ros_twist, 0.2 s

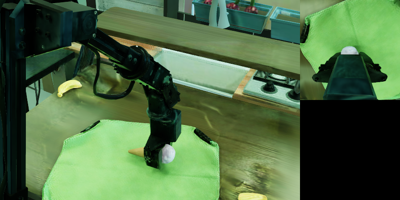R 296 -39 30, 8 -2 -100, -99 -8 -8, 39. Camera -200 -296 515, 73 41 -55, 49 -87 0

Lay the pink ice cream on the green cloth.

twist: {linear: {x: -0.001, y: 0.000, z: -0.005}, angular: {x: 0.00, y: -0.01, z: 0.03}}
gripper: {position: 0.056}
